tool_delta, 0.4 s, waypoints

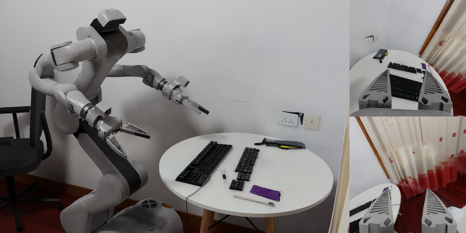R -143 598 1319, 78 35 -52, -61 28 -74, 119. L 140 631 1790, 78 41 -48, -37 -31 -88, 119. Base. Camera 842, 0 34 94, 100 0 0

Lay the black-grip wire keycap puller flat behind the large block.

R500500500500500500499 L500500500 B514486490
